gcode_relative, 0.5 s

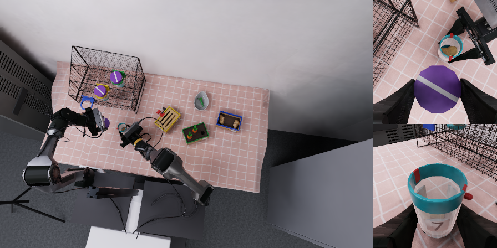R 270 163 44, 52 75 -41, 82 -57 -1, 48. L 262 243 154, 21 -37 -90, -88 -48 -1, 59. Camera -6 -209 1212, 29 4 -96, 14 -99 1

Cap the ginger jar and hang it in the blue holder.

T1 G91 G1 X-1.4 Y0.8 Z12.1 A0.0 B-0.2 C-2.8 S2.6
T2 G91 G1 X-3.9 Y-18.4 Z0.3 A0.0 B0.1 C-3.9 S17.5
